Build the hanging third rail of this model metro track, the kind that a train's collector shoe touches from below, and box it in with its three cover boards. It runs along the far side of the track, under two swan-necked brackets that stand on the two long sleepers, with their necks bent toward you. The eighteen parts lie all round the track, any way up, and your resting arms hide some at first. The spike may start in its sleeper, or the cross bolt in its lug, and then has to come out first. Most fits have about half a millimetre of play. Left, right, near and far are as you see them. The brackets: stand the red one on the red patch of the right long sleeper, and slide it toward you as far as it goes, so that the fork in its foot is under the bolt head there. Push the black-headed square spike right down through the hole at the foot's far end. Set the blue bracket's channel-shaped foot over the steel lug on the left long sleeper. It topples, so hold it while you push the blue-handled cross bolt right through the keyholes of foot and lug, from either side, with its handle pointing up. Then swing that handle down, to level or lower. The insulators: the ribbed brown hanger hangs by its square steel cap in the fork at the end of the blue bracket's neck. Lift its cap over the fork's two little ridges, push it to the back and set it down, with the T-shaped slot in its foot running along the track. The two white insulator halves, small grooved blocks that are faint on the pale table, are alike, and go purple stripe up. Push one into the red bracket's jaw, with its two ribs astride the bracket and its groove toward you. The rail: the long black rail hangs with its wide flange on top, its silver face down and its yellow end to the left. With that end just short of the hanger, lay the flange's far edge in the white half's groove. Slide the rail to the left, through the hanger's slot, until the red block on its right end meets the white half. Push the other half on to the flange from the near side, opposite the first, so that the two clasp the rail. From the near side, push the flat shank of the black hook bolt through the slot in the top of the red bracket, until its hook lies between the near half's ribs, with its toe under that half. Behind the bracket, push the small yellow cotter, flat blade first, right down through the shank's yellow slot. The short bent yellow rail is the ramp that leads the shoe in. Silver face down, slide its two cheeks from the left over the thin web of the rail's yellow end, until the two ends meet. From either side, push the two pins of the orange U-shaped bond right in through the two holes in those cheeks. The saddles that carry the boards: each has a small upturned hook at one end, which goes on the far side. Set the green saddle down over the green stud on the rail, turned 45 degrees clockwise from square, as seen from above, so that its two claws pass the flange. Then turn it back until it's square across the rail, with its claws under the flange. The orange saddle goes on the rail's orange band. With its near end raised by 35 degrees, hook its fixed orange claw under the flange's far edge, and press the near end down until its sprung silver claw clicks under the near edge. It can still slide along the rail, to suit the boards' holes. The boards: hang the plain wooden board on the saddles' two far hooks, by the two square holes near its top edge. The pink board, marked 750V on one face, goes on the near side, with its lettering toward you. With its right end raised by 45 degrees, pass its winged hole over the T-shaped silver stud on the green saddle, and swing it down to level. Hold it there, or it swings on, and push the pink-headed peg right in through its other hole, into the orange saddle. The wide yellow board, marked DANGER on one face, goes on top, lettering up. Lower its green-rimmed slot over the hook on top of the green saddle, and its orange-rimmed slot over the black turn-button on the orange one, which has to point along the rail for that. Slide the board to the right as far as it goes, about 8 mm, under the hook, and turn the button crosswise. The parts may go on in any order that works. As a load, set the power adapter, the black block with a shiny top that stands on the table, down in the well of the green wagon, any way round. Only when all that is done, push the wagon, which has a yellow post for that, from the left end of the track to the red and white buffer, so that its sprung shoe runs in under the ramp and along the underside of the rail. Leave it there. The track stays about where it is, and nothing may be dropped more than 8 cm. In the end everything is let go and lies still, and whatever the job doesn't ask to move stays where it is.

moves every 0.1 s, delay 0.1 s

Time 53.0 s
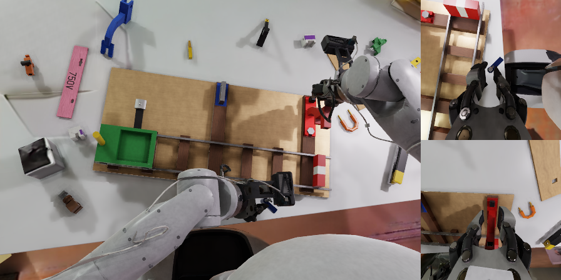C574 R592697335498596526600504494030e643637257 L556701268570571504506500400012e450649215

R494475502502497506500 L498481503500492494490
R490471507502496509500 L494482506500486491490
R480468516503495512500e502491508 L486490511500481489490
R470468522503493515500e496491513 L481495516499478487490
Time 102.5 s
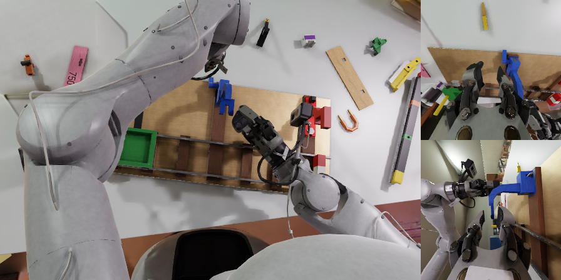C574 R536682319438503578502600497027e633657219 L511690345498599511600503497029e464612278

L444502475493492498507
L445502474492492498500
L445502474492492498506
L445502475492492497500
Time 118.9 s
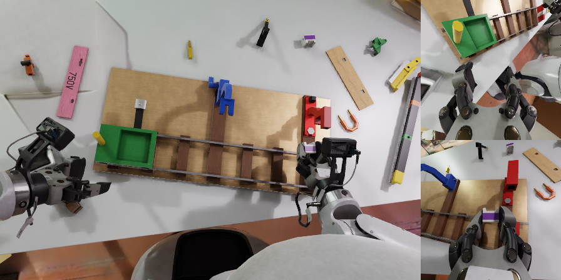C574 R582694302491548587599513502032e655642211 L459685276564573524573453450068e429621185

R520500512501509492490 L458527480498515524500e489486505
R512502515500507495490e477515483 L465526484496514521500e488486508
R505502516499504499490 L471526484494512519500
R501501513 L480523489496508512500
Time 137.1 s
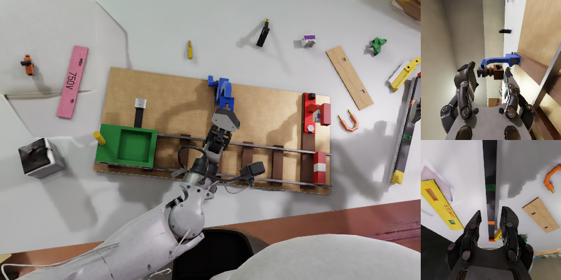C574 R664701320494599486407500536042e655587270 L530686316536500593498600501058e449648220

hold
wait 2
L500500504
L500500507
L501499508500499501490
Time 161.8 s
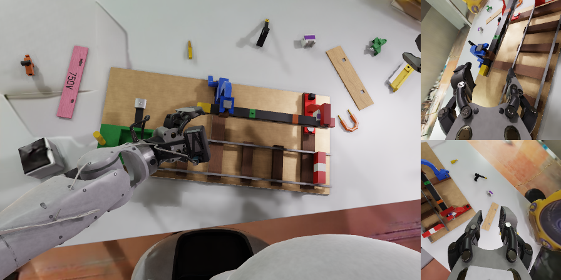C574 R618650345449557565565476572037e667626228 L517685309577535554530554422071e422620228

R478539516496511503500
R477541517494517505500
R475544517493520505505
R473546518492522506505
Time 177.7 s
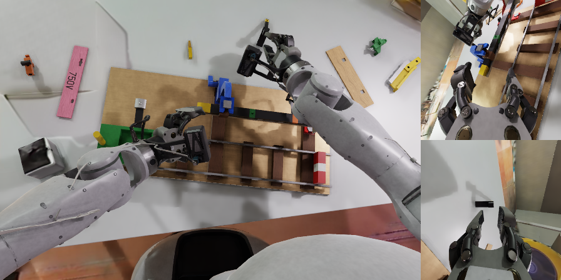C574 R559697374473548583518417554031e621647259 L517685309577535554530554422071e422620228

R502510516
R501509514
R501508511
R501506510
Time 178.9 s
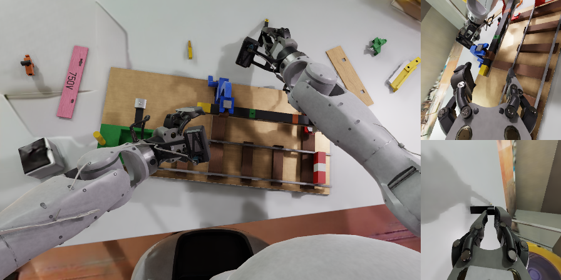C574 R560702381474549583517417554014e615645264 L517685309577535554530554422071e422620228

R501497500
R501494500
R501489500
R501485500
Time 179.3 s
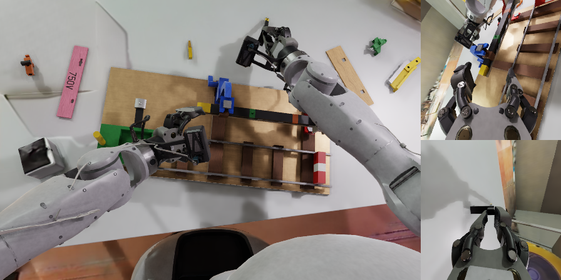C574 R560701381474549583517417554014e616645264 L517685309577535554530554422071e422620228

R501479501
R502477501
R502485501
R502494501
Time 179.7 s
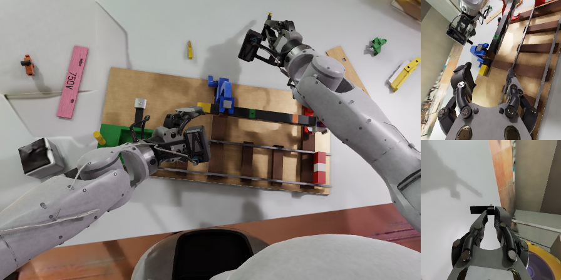C574 R560693381474549583517417554014e619644263 L517685309577535554530554422071e422620228

R502499500
hold
hold
hold
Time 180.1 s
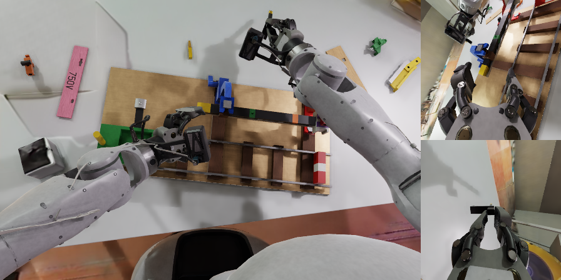C574 R560692381473548583517417553014e619644263 L517685309577535554530554422071e422620228

hold
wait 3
Re490509492
Re480516484
R496501499e479515485
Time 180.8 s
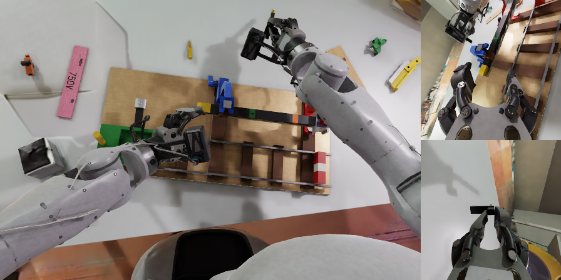C574 R561692382474548584516417553014e617646262 L517685309577535554530554422071e422620228

R498502499
R499505497
R500505497
R500504498
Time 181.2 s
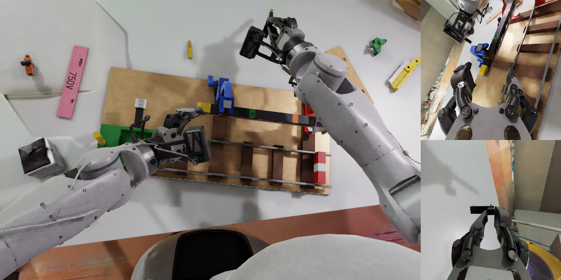C574 R560692382474548584518417553014e614648259 L517685309577535554530554422071e422620228

R500502499
hold
hold
R501493498 L499497508500499499500
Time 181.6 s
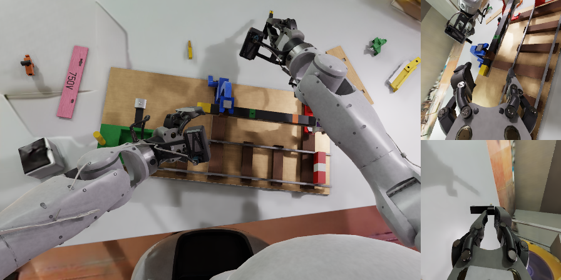C574 R560692381474548583518417553014e613649258 L517685309577535554530554422071e422620228

R501485497 L498495516499498499500
R505471490504502501490 L498491525494490499496
R509462482507504501490 L497491530490483498500
R512464468509504500490 L499488533487479496487
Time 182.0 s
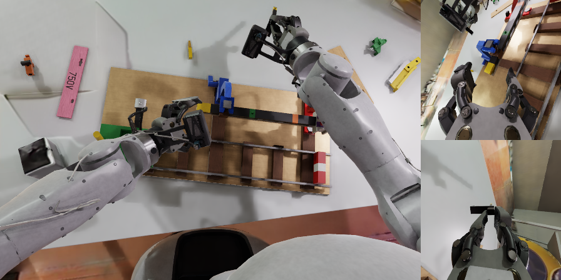C574 R561682377476544586519415549014e617652253 L515683318569540561542546422068e424622230

R515466458510504499490 L497490538485475496489
R517476448510502498490 L499491541485474495484
R519482444510501497490 L500494541484474495489
R521491440509499496490 L499499542484474496485
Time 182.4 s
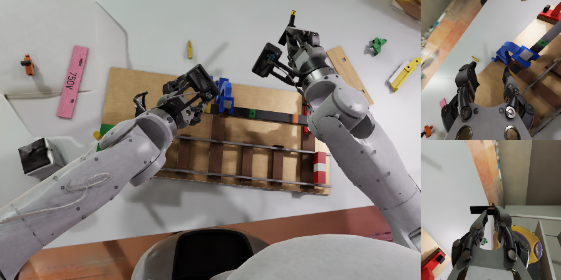C574 R566670361480532593520409536014e626655239 L513683332547552571569528433052e429627234

R519495438510498495490 L499502542485474496490
R519501438509497494490 L499510540484474495485
R518504437508495495490 L500515538484474495489
R519506437508494495490 L499520535484474496489
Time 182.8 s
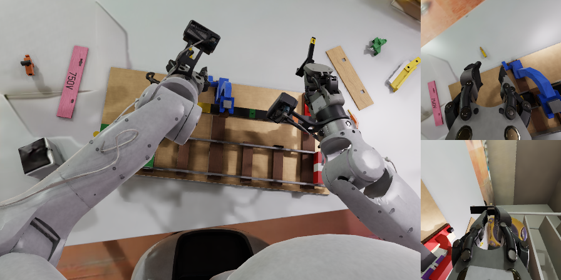C574 R573666337479518596514403521014e642652220 L511687347521569569592511462033e444636247

R518509437507493495490 L500523532483474496494
R518513437506493495490 L500523527485476496500
R518515437506492495490 L501522523487479497500
R517522439505491496490 L500521517491486498500
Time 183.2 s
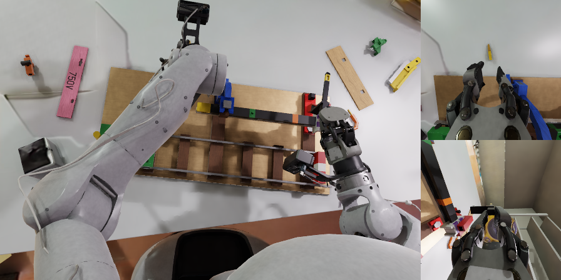C574 R581667309470505595507400507014e658637204 L510699360499584554600501500026e465638260

R517528441504491496490 L501517514495492499500
R514535452503492496490 L500513510498496499500
R512538462503493497490 L501508507
R508532477502496498490 L500503503
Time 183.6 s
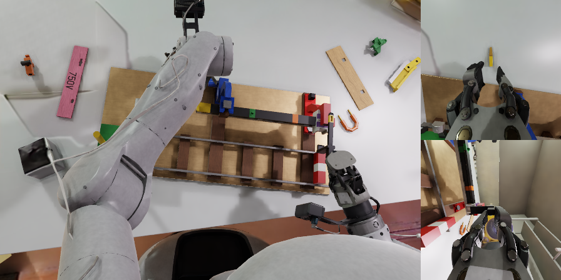C574 R586677291460499592504400501014e663629200 L510704364497587550600500507026e474636265

R505527488500498498490
R502514499 L502499501
R501508505 L502499501
R500502505 L502499501
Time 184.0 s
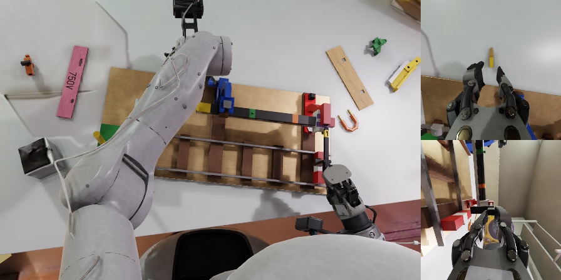C574 R588686287458499591501400500014e662630198 L510705364497587550600500507026e474636265

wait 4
R499500500
R499500501
hold
hold
R500500503
R500500505
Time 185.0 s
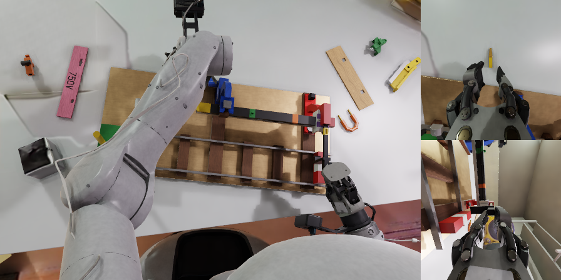C574 R588686288458499591502400500014e661631199 L511705364497587550600499507026e475636265

R500500506
R500500507
R500500504
Re498501496
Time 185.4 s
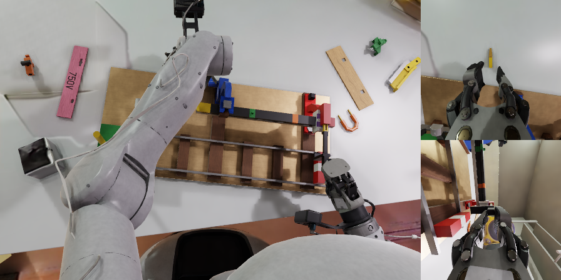C574 R588686291458499591502400500014e661632200 L511705364497587550600499507026e475636265

hold
hold
hold
hold
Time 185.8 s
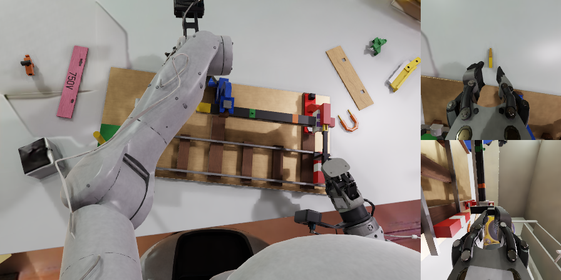C574 R587686291458499591502400500014e661632199 L511705364497587550600499507026e475636265

R501500506500500500508
R501500512
R502500516
R502499516
R502499514
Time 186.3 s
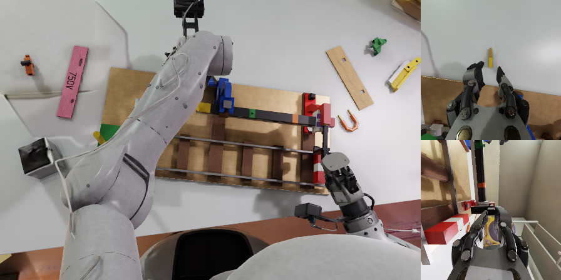C574 R588686295457499590502400500015e660633201 L511705364497587550600499507026e475636265

R501499512
R501499511
R502499508
R503499508
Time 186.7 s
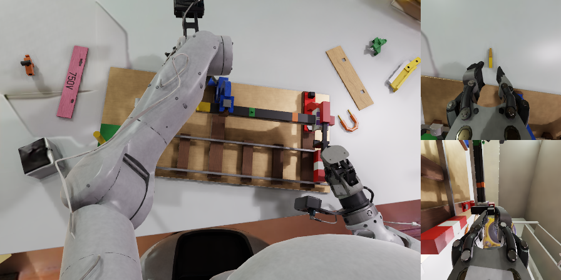C574 R588686298457499590502400500015e660634202 L511705364497587550600499507026e475636265

R503499509
R503499510
R503500510
R502500507
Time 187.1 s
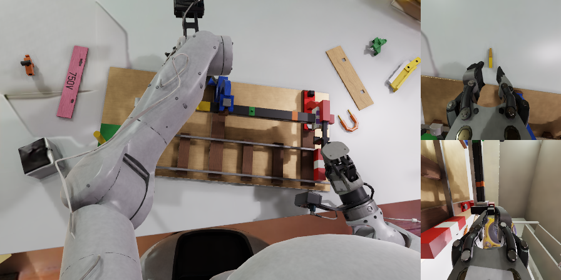C574 R588686301457499590502400500015e660635203 L511705364497587550600499507026e475636265

R502500504
R502500503
R502500503
R502500503
R502500502
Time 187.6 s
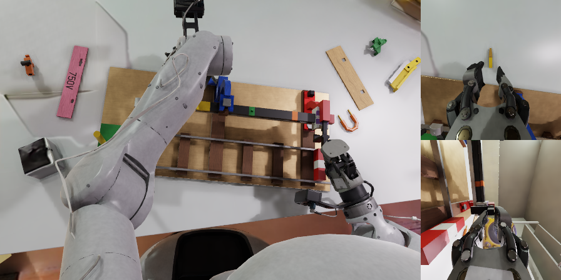C574 R588686302457499590502400500015e660635204 L511705364497587550600499507026e475636265

hold
Re498501496
Re498501496
hold
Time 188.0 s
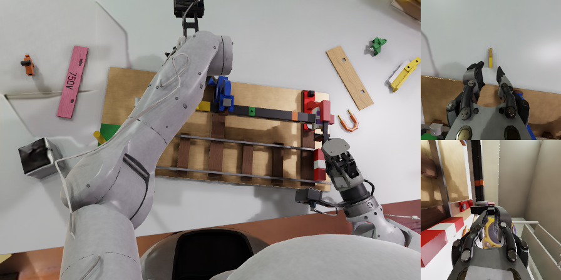C574 R589686303458499591502400499015e659635203 L511705364497587550600499507026e475636265

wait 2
R499500501
R499500502
R500500504
R500500505
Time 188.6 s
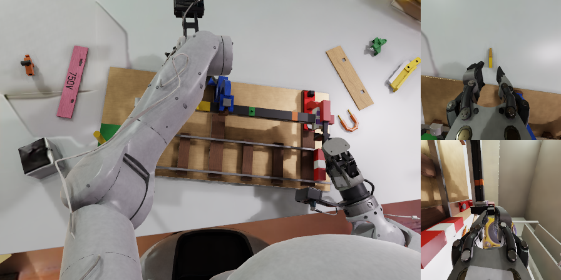C574 R589686303458499591502400500015e659636203 L511705364497587550600499507026e475636265

R500499505
R500499505
R500500505
R501500505499500500500
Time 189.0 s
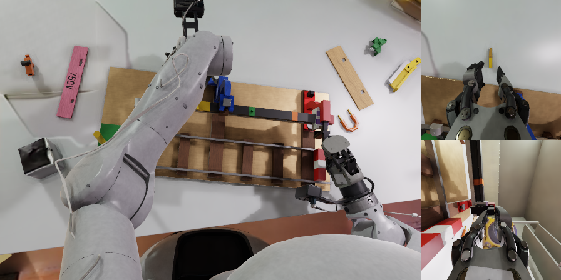C574 R589686305458499591502400500015e659636204 L511705364497587550600499507026e475636265

R501499504
hold
hold
hold
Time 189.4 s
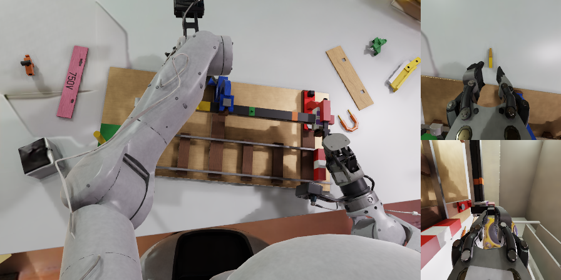C574 R589686305458500591502400501015e659636204 L511705364497587550600499507026e475636265

R500500502
R500500502499500501500
R500500503
R500500503
R500500503
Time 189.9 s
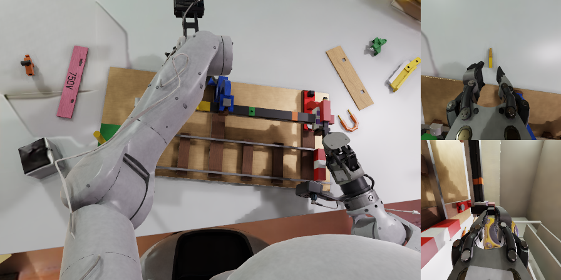C574 R589686306458500591503400502015e659636205 L511705364497587550600499507026e475636265

R500500502
hold
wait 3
R500500502
R500500502
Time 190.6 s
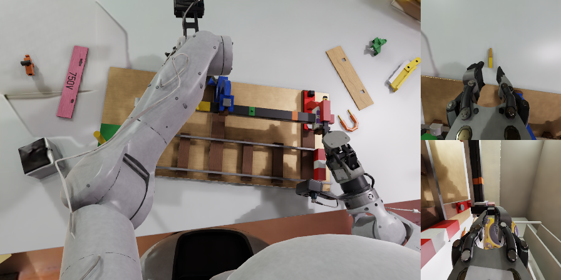C574 R589686307458500591503400502015e659636205 L511705364497587550600499507026e475636265

R500500503
R500500503
R500500503
R500500502
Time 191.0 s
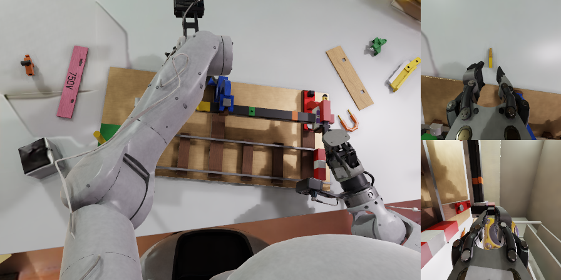C574 R589686308458500591503400502015e659637205 L511705364497587550600499507026e475636265

hold
hold
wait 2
R500500501499501500515
R500500501499501500515
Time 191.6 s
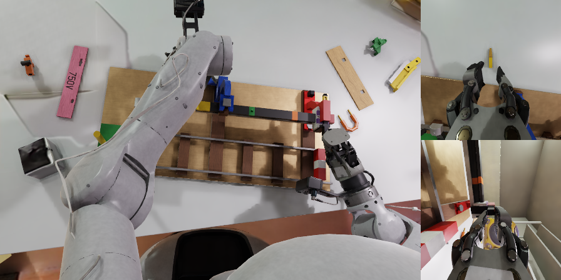C574 R589686308458501591503400502017e659637206 L511705364497587550600499507026e475636265

R499499500500500500510
hold
hold
hold
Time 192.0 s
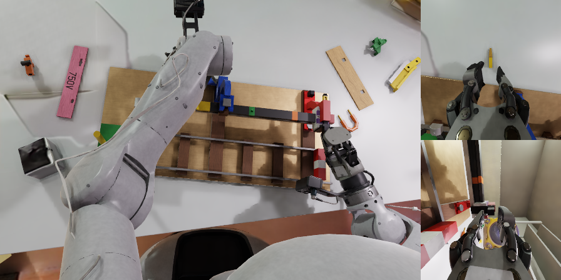C574 R589686309458501591503400502029e659637205 L511705364497587550600499507026e475636265

hold
R501500497
R503500494
R506501489
R507501487
R505501491
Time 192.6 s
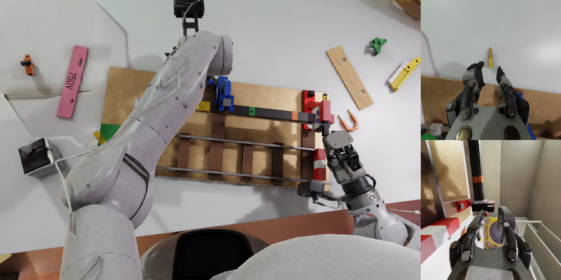C574 R590686306458501591503400502029e660635204 L511705364497587550600499507026e475636265

R505501493
R505500492
R505501492
R504500493
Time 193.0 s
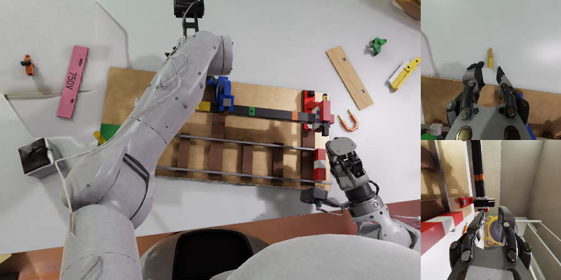C574 R592686302458501591503400502029e661633203 L511705364497587550600499507026e475636265

R504500494
R504500494e499498493
R504500494e499498492
R502500496
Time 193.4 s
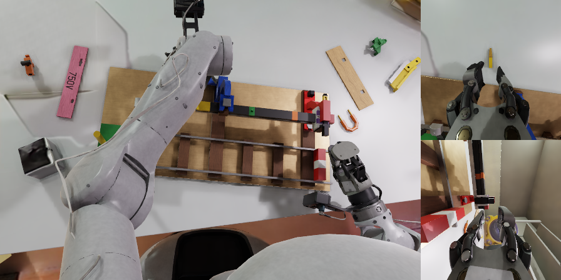C574 R594686299458501591502400502029e662632202 L511705364497587550600499507026e475636265

hold
hold
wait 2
L500503499504501499500
L500507498508502497500
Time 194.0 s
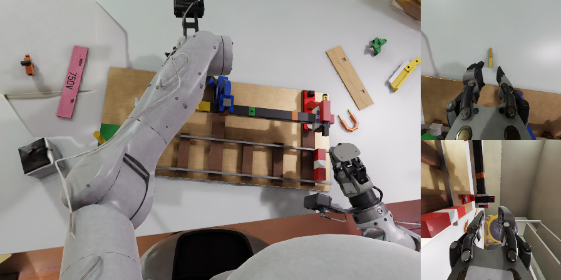C574 R594686299458501591502400502029e662631201 L511704365498585553600498506026e474638263

L497513494509502496500
L497513493509501496500
L498514497504500498500
L498515501
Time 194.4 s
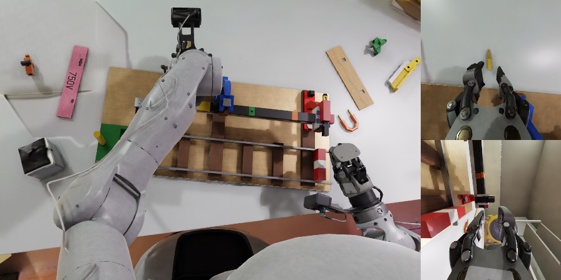C574 R594686299458501591502400502029e662631201 L511709364503579562600493504026e472642258

L499511504
L500508504
L500505503
L500503502
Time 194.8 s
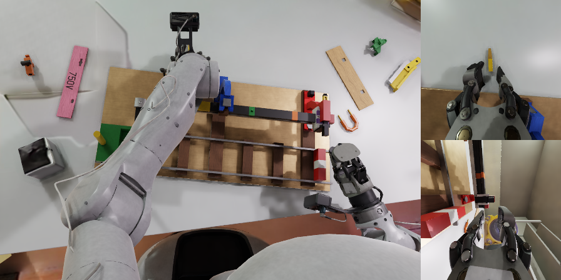C574 R594686299458501591502400502029e662631201 L510713365503579561600493504026e474642258

L500501502500500500475
L500500501500500500475
L500500501500500500488
L500499501500500500494
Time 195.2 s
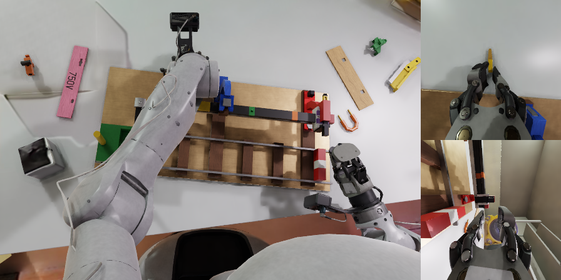C574 R594686299458501591502400502029e662631201 L510713365503579561600493504007e475642259

L500499500500500500494
L500500500500500500494
L499497500
L499494500
L499488500
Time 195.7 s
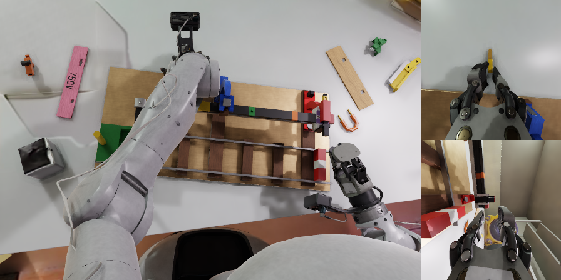C574 R594686299458501591502400502029e662631201 L511712365503579561600493504007e474642259

L499484500
L499480501
L499477501
L499485501
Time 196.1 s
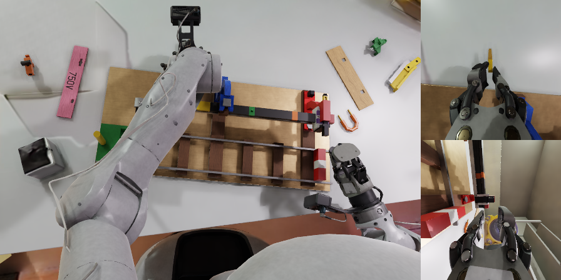C574 R594686299458501591502400502029e662631201 L511705365503579561600493504007e472641259

L499495501
hold
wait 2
Le489492507
Le481482514
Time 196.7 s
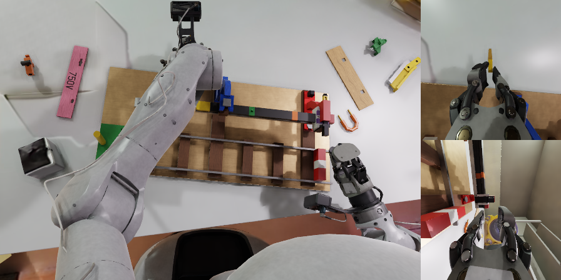C574 R594686299458501591502400502029e662631201 L511704365504579561600492504007e470640260

L498497502e480476518
L498498502e481473520
L492498503e482468521
L484497506502498504494e483464523
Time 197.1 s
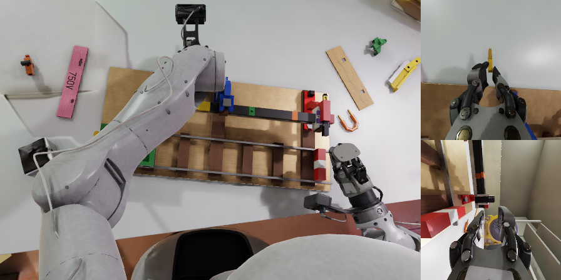C574 R594686299458501591502400502029e662631201 L515704364507580560599489502007e465633265

L482498506502498504494e486461524
L483499504502498504494e490457525
L485502501501497502494e491459523
L484502501500497502494e492462522
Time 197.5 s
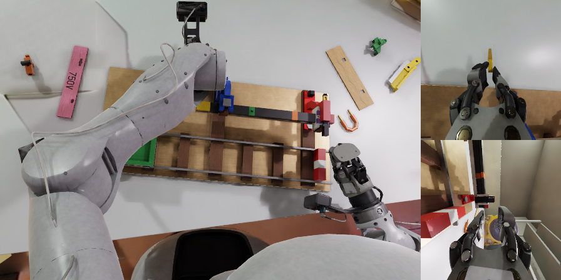C574 R594686299458501591502400502029e662631201 L515703365507579561600491501007e463627269

L482502501500497502494e492464520
L480502501500496503494
L478502501500496503494
L481503501500496502494e493470516
